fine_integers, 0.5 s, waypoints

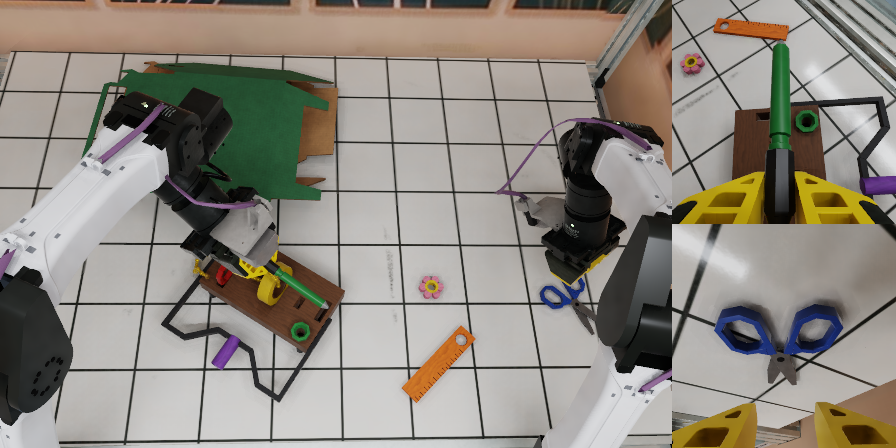R 308 -415 68, -33 -23 -92, 56 -83 0, 28. L 282 48 174, -37 -61 -70, -81 58 -8, 14. Camera 1 -4 859, 44 -5 -90, -3 -100 5
30759,-41542,6751,28294,8722,-5951,2753,28214,4828,17365,10702,-21702,5416,1373

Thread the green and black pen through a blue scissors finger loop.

30232,-41748,6775,28198,8686,-6388,2770,28296,4830,17446,10692,-21727,5497,0
